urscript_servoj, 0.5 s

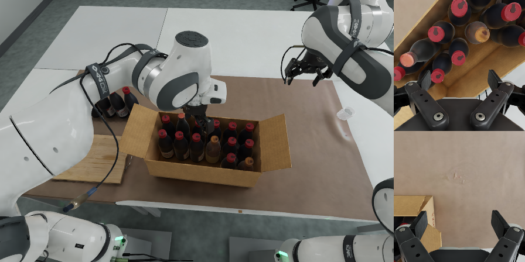R joints 3 -2 3 -95 -1 94 9, 550 -347 332, 0 -1 -100, -4 -100 1, 88. L joints -12 -10 -34 -109 -5 103 4, 372 34 284, 2 0 -100, -72 -70 -1, 87. Camera -7 -3 871, 52 5 -85, 7 -100 -1
servoj([0.0446, -0.0324, 0.0547, -1.6584, -0.0119, 1.6414, 0.1594]) # right
rq_move(0) # right
servoj([-0.2178, -0.1697, -0.5936, -1.9052, -0.0885, 1.7957, 0.0621]) # left
rq_move(0) # left

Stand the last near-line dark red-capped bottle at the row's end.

servoj([-0.2674, -0.0597, -0.6939, -1.8150, -0.0329, 1.7829, -0.1140]) # left
